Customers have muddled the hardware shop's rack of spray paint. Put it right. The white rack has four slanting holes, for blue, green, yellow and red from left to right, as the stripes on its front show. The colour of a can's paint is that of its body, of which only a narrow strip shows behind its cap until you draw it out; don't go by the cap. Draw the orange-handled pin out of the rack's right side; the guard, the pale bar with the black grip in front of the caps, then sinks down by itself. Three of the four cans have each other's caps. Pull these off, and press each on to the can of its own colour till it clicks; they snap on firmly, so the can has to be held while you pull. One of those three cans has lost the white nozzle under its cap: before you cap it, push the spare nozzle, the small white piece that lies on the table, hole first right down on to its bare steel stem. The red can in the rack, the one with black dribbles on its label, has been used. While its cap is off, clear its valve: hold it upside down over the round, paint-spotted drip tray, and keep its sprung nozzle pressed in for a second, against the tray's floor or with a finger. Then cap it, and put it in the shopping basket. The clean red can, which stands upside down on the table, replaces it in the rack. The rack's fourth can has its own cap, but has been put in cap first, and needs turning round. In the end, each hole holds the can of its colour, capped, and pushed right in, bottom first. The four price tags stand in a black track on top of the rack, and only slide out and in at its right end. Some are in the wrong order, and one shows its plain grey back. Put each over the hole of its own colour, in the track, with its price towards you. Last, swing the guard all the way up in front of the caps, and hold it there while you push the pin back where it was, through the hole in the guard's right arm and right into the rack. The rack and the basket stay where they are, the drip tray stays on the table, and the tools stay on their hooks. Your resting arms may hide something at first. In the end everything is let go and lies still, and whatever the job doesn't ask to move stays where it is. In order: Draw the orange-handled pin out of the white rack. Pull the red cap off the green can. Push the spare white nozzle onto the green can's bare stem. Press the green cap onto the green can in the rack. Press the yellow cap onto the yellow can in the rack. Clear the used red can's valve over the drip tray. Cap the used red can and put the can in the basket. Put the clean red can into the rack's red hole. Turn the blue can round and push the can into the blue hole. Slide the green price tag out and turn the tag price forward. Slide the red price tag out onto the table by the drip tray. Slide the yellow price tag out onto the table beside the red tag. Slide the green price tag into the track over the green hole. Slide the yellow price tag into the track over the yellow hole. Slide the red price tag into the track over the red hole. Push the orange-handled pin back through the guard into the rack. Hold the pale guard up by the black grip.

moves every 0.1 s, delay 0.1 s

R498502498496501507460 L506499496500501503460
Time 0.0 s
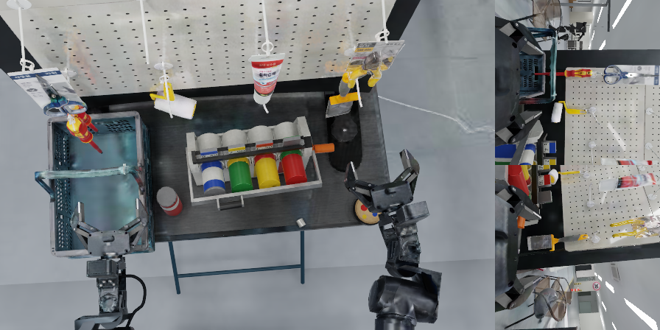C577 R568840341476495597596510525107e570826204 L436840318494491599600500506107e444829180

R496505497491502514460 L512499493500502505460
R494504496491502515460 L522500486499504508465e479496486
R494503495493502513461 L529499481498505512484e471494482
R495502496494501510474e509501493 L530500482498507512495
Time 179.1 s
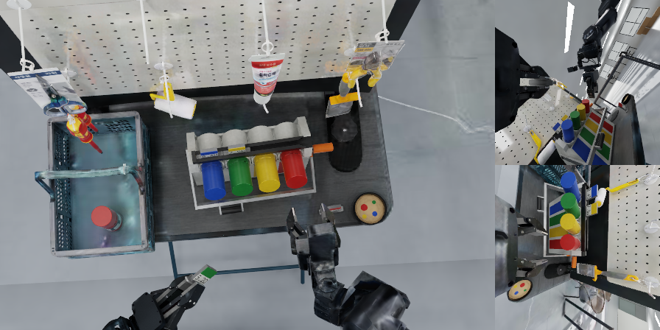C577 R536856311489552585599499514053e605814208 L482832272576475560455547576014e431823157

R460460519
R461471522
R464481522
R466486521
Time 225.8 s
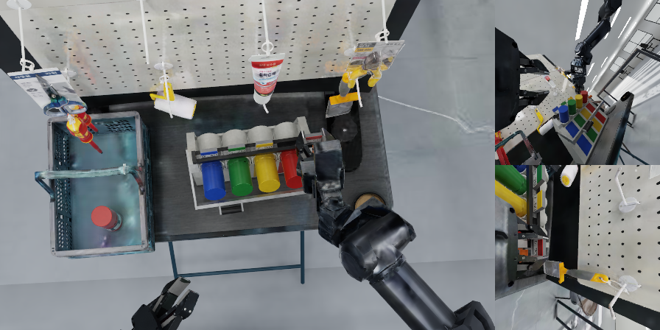C577 R538841346489550586599500513034e593806231 L477842270564474572454562564035e434822152

R473500496 L522520519489490488500
R478500496 L522519518489490487500
R481500497 L520519519490490487500e523508515
R491501499500500500514 L519519520490489487500e518507518
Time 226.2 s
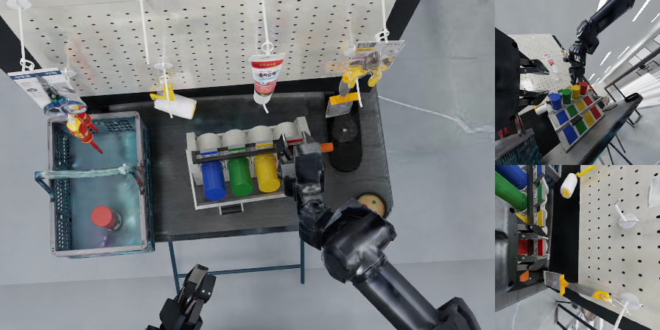C577 R528841345488550586599501513034e588807232 L485852279544476586459581543035e446826157

R496501499500499500510 L522520520490490488500
R498500499500499501506 L523519519490491487500
L520519520489490487500
L518520520489489488500e508505530
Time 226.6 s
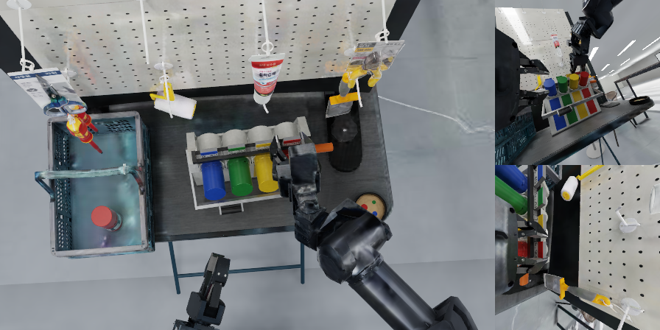C577 R526842344487550586599502514044e587808232 L492861287526484595470592523035e455828164

L519520520491491488500
R501496494 L516521520491492489500
R502492488 L510522521490491489500
R504489480499501501500 L508521521491492489500
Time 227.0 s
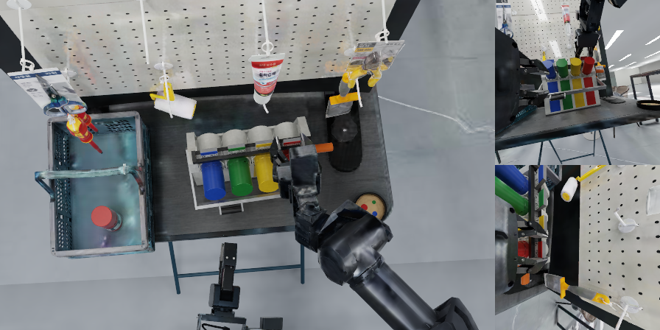C577 R526841343487550586599502514044e588808231 L495871294507497600486599504035e458829177

R506487474499501502500 L507520520492492490500
R510492480499503508495 L505513516495495493500
R514500488497505513495 L506504513498498496500
R517506493496507515495 L502502506
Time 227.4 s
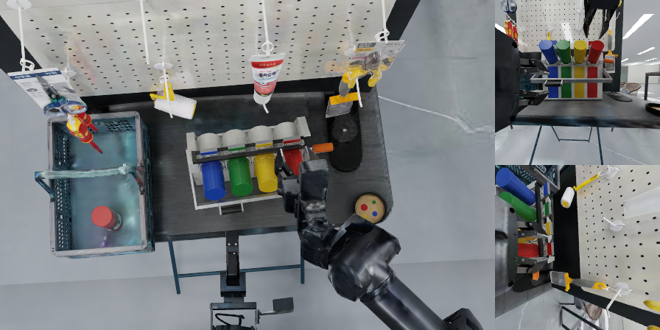C577 R529836335485550585599511511042e593810226 L496880301497508600500600492035e460829190

R516506496496507517500 L503498503
R515508496496507517500
R516508496496508517500 Le493499509
R515508495496507517500 Le492499511
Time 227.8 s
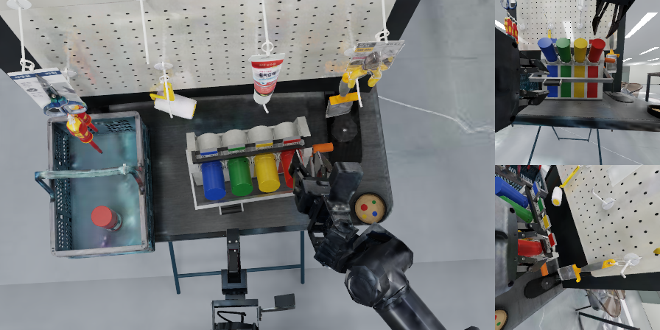C577 R535838334481550584594535500038e595814219 L497880301496509599502600491035e459828192

R514507495496507517500 L502496503
R514507496496507517500e494511482 L501497502
R513507496496507517500e493511483
R513508495495508518500
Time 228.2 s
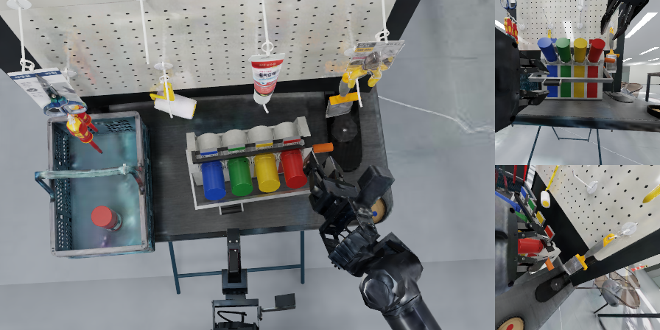C577 R541839333477549584581557489038e594817213 L497880302496509600501600491035e458828195

R513508496495507518500 Le494499508
R514508497496507517500 Le493498509
R515508497496508517500 L502496502
R514508496496508517500 L502498501
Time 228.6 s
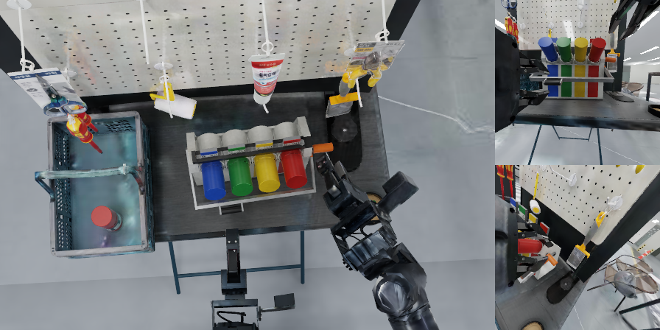C577 R546841332473548584562575477038e592820207 L497880302496509600501600491035e456828197

R514508496496507517500
R511510498495507518500
R510512499495508518500
R503514502496507517500 Le495498508
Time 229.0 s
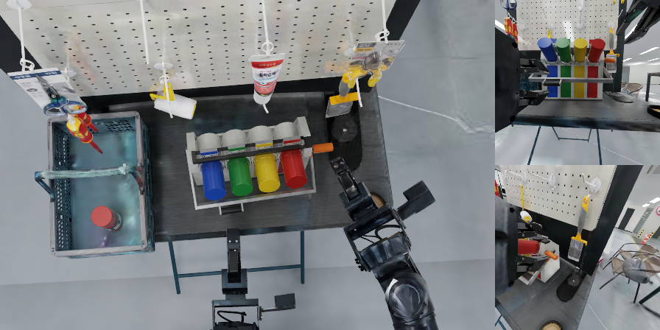C577 R551843331470545584539586467038e590823203 L497880302496509600501600491035e456827197

R499515503497506514500 Le494498509
R497512503497504510500e498500501 L501496502
R497509502498503508500e503499502 L500498501
R499508503499502506500
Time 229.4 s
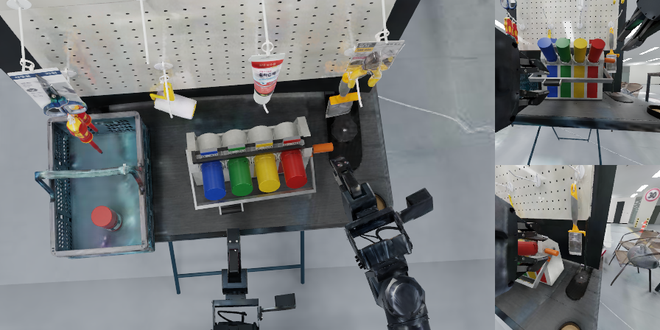C577 R551848332468543584519590461038e586824202 L497880302496509600501600491035e455827199

R498508503498502506500
R497507503498503506500
R497505504499503506500
R497506503499502506500e504498504 Le496498507
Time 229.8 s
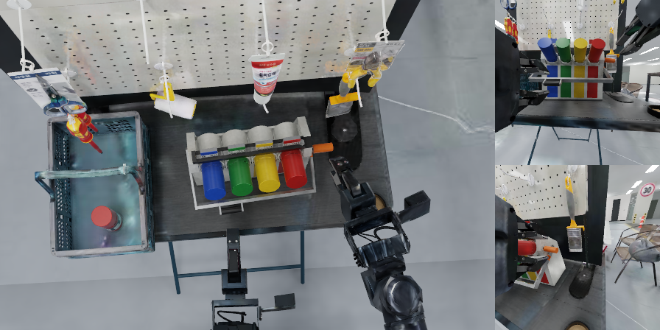C577 R550851333467542585510591459038e585824203 L497880302496509600501600491035e455827200

R499503502499501503500e507497503 Le497498507
L502497502
hold
hold
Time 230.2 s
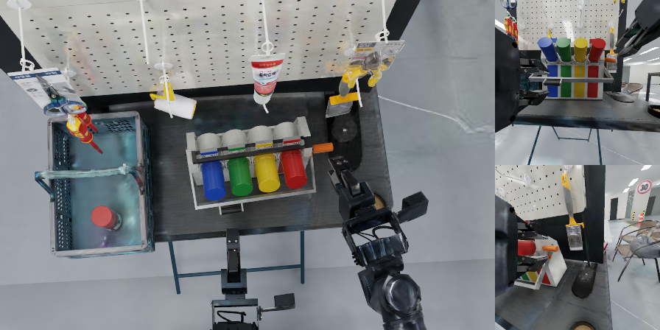C577 R550853334467541585506591458038e586824204 L497880302496509600501600491035e454827201

hold
R499501503 L500500503
R498503506 L500500506
R495505512 L500501514
R491507517 L499503520500499500500
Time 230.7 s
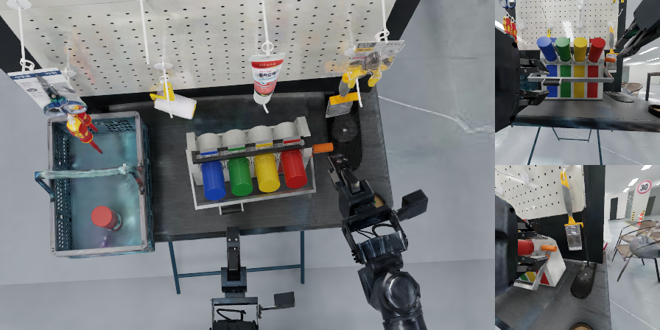C577 R550854335467542585506590458038e586823206 L497880303497509600501600491035e455826202

R489507520e498492523 L497502523
R489507521e498491525 L497502523500498501500
R494505518 L497501520
R496503515 L499499516e506491519
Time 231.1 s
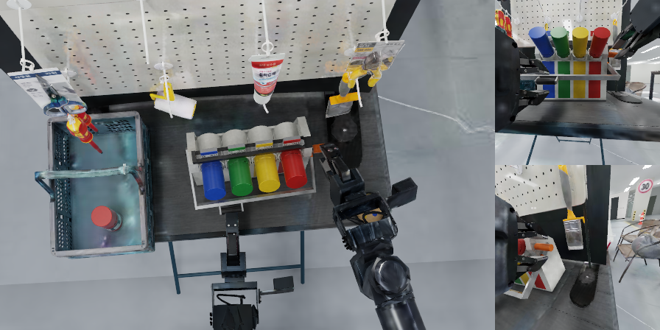C577 R546858342467542584506590458038e584821213 L496882311495509599500600491035e459824208

R495500508501500500462 L501498509501501500478
R496499503501499500462 L502497505501501500478
R498500501500500501475 L501500501500500500485
R499500500500500501483 L501500500500500500495
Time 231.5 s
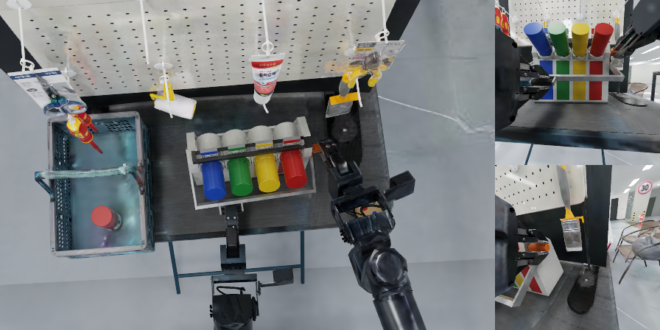C577 R546858345467541585507591458018e583820216 L496882315495508600500600492017e461822212

R498500500500500500483
R498500500500500500483
hold
R507500501 L501493496
R515500502 L502485492
